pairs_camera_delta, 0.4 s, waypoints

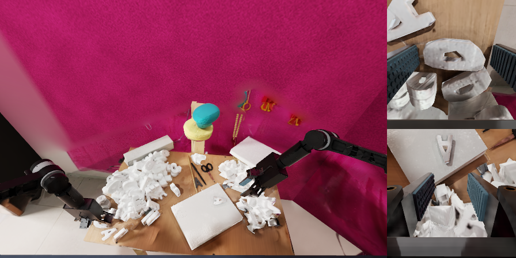R 210 251 771, -45 63 63, 7 -68 73, 40. L -394 398 779, 0 70 72, -100 -5 5, 78. Base. Camera 838, 1 -73 -68

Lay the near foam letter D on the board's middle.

R: position x=+0 y=+0 z=+0 grip=+2 | L: position x=+0 y=+0 z=+0 grip=-17 | base forward=+0 left=+0 turn_left=+0.0
